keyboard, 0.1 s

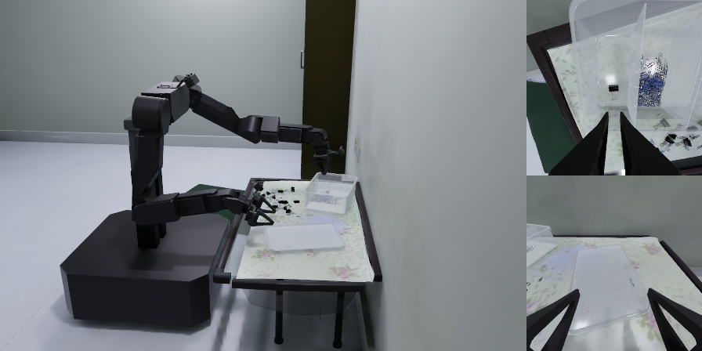R 31 723 1545, 92 37 -10, -10 -1 -99, 99. L 284 721 2026, 17 98 -6, -35 0 -94, 17. Camera 828, 0 34 94, 100 0 0

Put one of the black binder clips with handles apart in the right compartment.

L> a14 r4 w1 z18
